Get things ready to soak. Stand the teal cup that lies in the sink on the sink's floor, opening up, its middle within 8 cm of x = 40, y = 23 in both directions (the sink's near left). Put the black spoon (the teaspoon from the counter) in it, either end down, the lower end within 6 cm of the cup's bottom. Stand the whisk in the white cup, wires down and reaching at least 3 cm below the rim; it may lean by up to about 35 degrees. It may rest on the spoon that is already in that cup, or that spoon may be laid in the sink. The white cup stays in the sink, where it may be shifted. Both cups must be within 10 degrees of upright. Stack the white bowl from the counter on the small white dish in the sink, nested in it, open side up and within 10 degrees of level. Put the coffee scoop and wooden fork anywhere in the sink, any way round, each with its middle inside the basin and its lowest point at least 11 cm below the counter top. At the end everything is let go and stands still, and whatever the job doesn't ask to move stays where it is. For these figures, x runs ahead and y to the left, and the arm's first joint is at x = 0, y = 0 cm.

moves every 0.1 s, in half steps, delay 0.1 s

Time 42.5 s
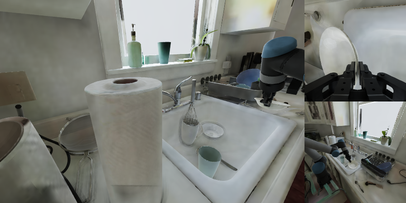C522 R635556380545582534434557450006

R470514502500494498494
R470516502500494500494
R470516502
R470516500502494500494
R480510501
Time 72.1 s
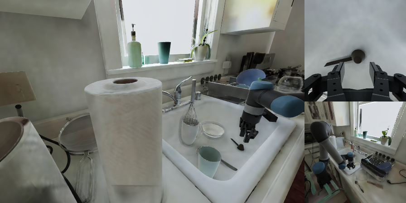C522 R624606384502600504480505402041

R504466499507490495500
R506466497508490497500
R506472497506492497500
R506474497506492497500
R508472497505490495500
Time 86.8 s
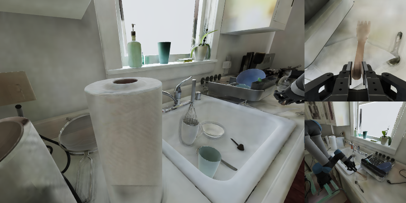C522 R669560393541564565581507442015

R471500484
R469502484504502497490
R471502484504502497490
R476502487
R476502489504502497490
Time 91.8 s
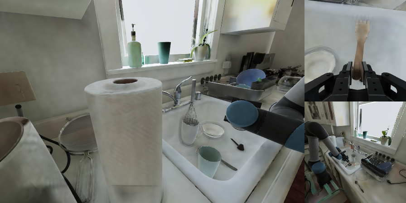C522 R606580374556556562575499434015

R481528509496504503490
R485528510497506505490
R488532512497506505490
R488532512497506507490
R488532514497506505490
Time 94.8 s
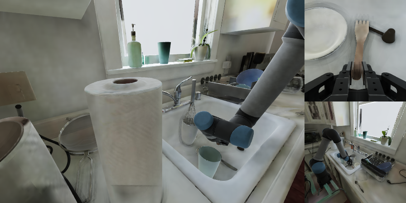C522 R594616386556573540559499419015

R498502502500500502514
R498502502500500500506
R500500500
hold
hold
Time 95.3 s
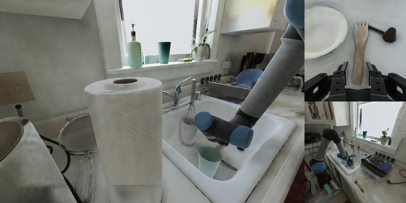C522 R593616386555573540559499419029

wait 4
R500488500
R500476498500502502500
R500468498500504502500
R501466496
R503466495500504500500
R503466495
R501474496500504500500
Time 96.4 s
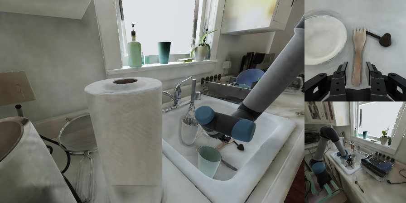C522 R594608386556574539557500418029

R509478495500512502500
R519482491501520504500
R527480490501524506500
R521484491499520506500
R523484491499520506500
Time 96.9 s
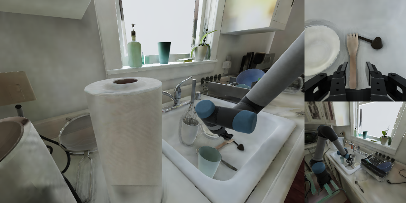C522 R597604384558575532546502411029

R525484490499522506500
R529482490501526506500
R523484491501522504500
R523484491501520504500
R523482491501522506500
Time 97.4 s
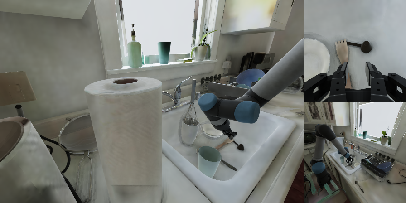C522 R602601382559577522530504405029

R527480490501526506500
R523484491501522506500
R523484493501520504517
R525482490501520506517
R527480490499524506516
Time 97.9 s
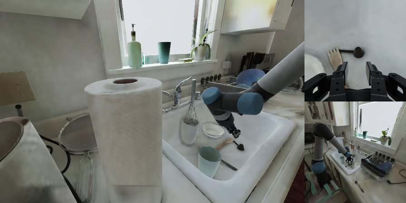C522 R608597380559580512513505401042

R523482491499522506500
R523482491499522504500
R525480490501522504500
R527478490501524506500
R521482493501522506500
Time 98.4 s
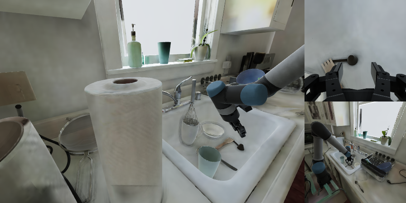C522 R613593378557582502495506400046

R523482491501522506500
R523482491501522506500
R527478490501524506500
R523482491499520504500
R523482489499520504500
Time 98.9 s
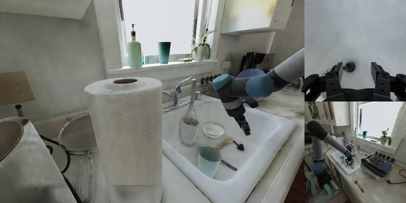C522 R618589377552585493478506403046

R523480491499522506500
R525476490501524506500
R525478490501522506500
R523480491501522504500
R523480491501522506500
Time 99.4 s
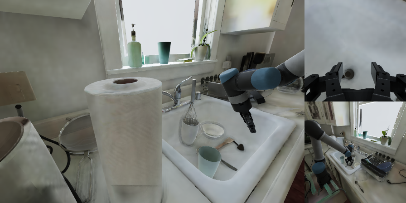C522 R623585375547587485462505408046

R525478490499524504500
R523478491501522506500
R523478491499522504500
R523478491501522506500
R525478490499522506500
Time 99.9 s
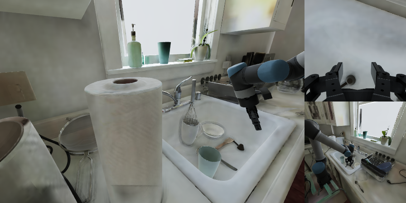C522 R628581374540589477446503416046

R523478491501522506500
R521478491501522504500
R521476491501522504500
R523476491501522506500
R523476491499522506500
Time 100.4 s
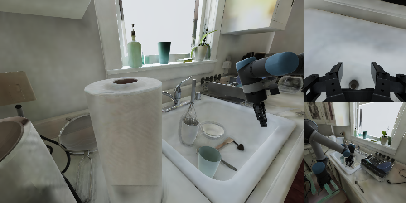C522 R633576372532590472432501426046

R515484494501514504500
R513484494499514504500
R515482494501516504500
R523476493501522506500
R523476493501522504500
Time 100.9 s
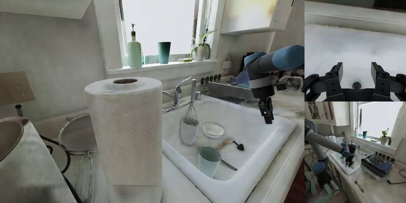C522 R637572371524592468423498436046

R515482494501514504500
R513484494499514504500
R515482494501516504500
R521476493499522506500
R523474491501522506500
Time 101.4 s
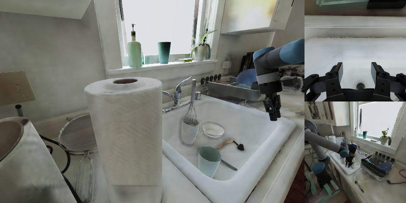C522 R642568370517592465415496447046

R515482494501516504500
R506492497500508500500
hold
hold
hold
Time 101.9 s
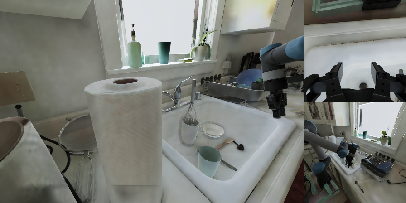C522 R643566369513593464412494453046

hold
R507496507500506500500
R527490534498526500500
R559484570496554501500
R595480601492582501500
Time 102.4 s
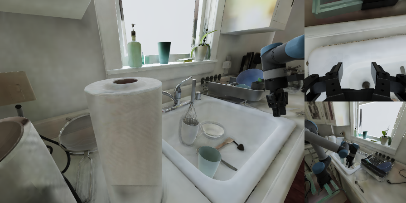C522 R648564375508592462406494466046

R634482618488600502500
R673486623484614502500
R704492612482620503500
R723500591480618503500
R724508565479610505500
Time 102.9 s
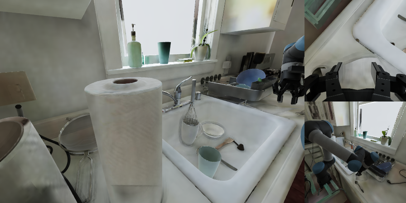C522 R687561400471587461414494551046

R705514537480596505500
R666514516482576505500
R607512503488548504500
R549506501494522503500
R512504498
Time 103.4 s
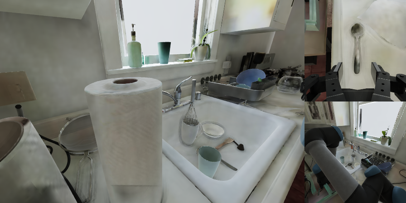C522 R720563405450582473452500588046

hold
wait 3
R492510497
R485520494
R479526493
R481524493500498500500
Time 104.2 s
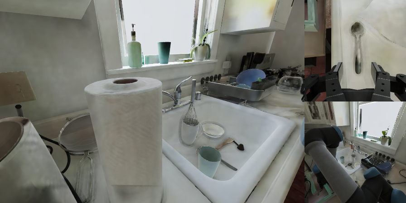C522 R718566404449582473452500588046

R479524493
R479524493
R479524493
R485516496
R492514499
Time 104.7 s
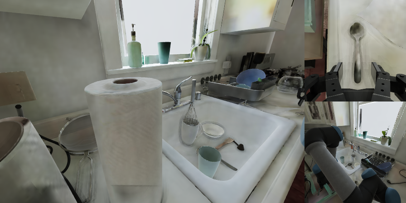C522 R714572402449581472452500588046

R496512501
R498512500
R498510500
R500506502500498500460
R498504502500498500460
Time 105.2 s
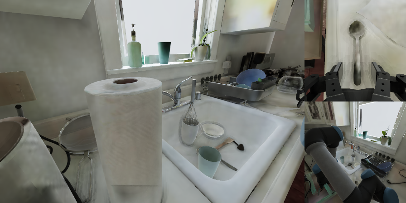C522 R714574402450582472452500588044

R498502502500498500460
R498502500500500500470
R500502500500500500485
R500502500500500500488
R500502500500500500488
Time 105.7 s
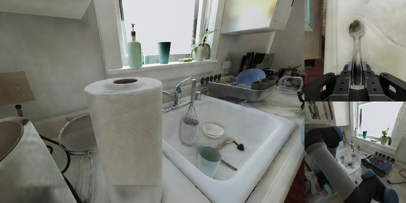C522 R714574402450582472451500587012

R500502500500500500488
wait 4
R505492503
R511482506
R513480506
R511478505
R508474503
R509466505
R508464503
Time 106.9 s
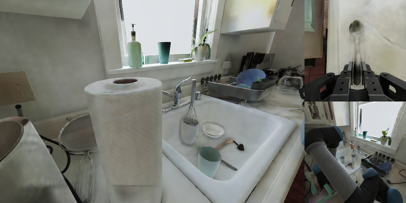C522 R716568404449582472451500587012

R508464503
R508462503
R509462505
R508460503
R506474501
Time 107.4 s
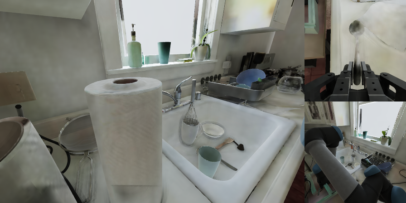C522 R717561405449581472451500587012

R504484499
R502494500
R502494500
R502494500
R502496500
hold
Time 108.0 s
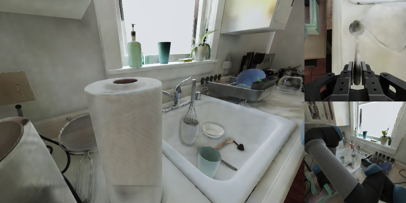C522 R718560405450582472451500587012

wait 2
R488496500500500498490
R456488500497502492490
R409478501496506484490
R364470497493510479490
R332468486494512473490
R312470469494514471490
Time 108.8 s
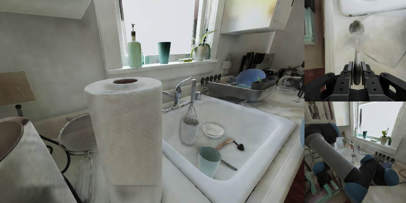C522 R697554404458586471456509589012

R303478452497516468490
R305486435500518470490
R319496423504518473490
R343502418505518477490
R374510423505516481490
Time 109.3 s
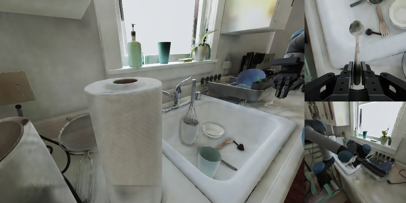C522 R655551389475594475472517594012

R404512437504512485490
R441510458503508492490
R475506481
R493504495
R498504500
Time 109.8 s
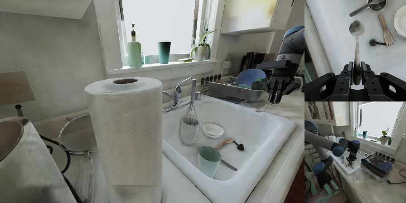C522 R642552380480596479479517596012

hold
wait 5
R498500500
R490500501498500498490
R480500501493502497490
R470502500489504494490
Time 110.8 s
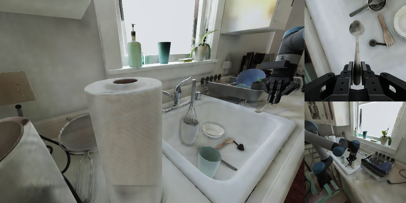C522 R640553381481595477479518596012

R460500500486508490490
R449502497484508486490
R441500496481510482490
R432502494481510479490
R426502490482510474490
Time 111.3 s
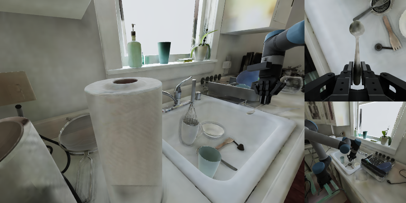C522 R629553380489594467489532594012

R417504486482510470490
R413506482483510468490
R408508479487512464490
R405508473490510461490
R402510466492510459490
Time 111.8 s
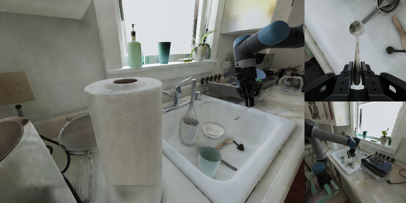C522 R608555376510589456507543590012

R399510460496508456490
R401512456502506455490
R402512451506504457490
R405514445510504458490
R409516440514504458490
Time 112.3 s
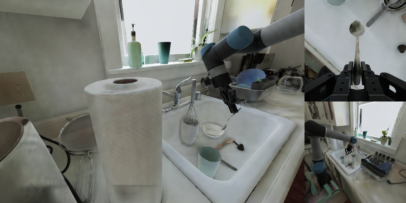C522 R586558365536582456525537590012

R414516440516502459490
R420516439519500463490
R427514440520500469490
R435514441520500473490
R446512445519500477490
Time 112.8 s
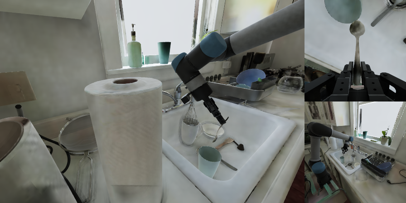C522 R568562352558575467533515593012

R455510452517498479490
R464508461516498484490
R474506471512498488490
R485504482507498493490
R495500493
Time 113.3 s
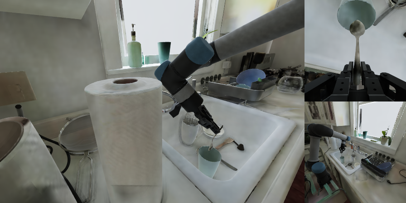C522 R560565343566571476533500594012

hold
hold
hold
hold
hold
hold
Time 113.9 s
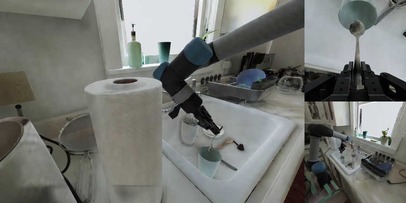C522 R560564343567571477533500594012

hold
R500512502
R502524502
R502534502
R504534501
R504534501
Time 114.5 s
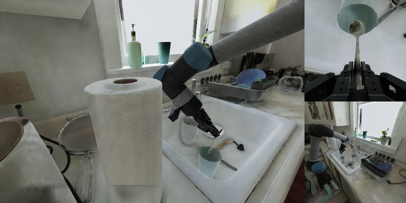C522 R560569343567570477533500594012

R504534501
R504536501
R502536502
R502536502
R500536502
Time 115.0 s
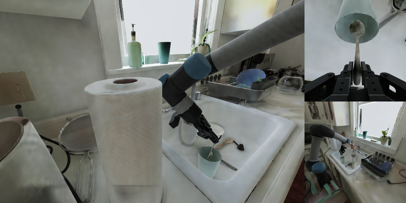C522 R561576343567570477533500594012

R500536502
R500536502
R502536500
R502536500
R502524500
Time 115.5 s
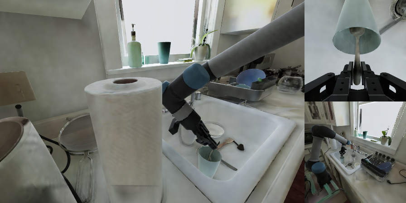C522 R561584343567570477533500594012

R500524502
R500528500
R500538500
R500536500
R500536500
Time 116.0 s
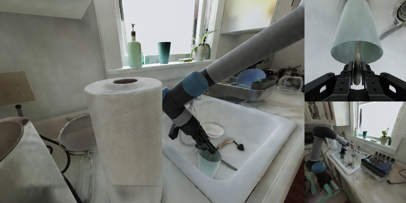C522 R561590343567570477533500594012

R502528500
R502520500
R502514500
R500514500
R500512500500500500516
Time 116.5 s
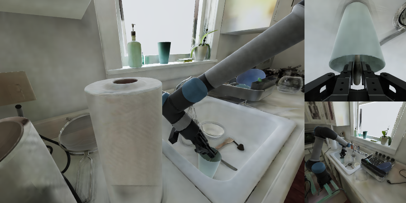C522 R561594343567570477533500594012

R500506500500500500516
R500504500500500500516
R500502500500500500507
hold
hold
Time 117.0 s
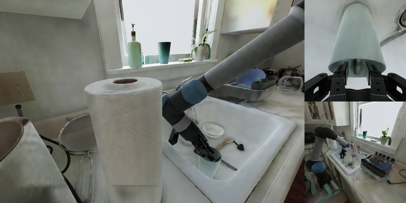C522 R561595343567570477533500594028

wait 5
R498488500
R496476501
R496466503
R496464503
R494464501
R494462501
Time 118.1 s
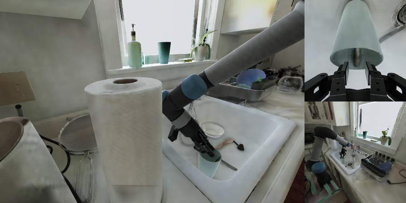C522 R560589343567570477533500594028

R494462501
R496472501
R496472501500502502540
R494470501500502502540
R492460503500500500540
